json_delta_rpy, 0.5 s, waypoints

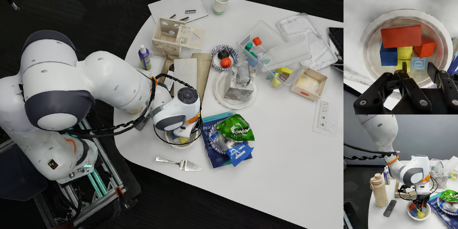R 454 -179 62, -4 -18 -98, 99 -12 -2, 43. Camera 280 -306 1076, 15 23 -96, 84 -55 0

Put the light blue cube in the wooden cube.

{"arm": {"position": {"x": 4.3, "y": 0.7, "z": -16.6}, "rotation": {"roll": 0.1, "pitch": -1.4, "yaw": 0.0}}}
